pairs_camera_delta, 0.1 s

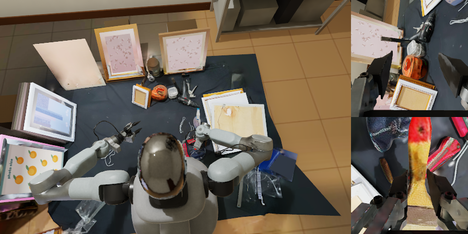R 178 191 1506, 1 32 95, -91 -39 15, 22. L -240 56 1330, 69 -48 54, 9 80 59, 55. Camera 1605, -2 -32 -95

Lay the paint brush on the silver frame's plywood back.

R: position x=+27 y=-7 z=+3 rotation rx=+0.0 ry=-0.3 rz=-0.1 grip=-22 | L: grip=+1
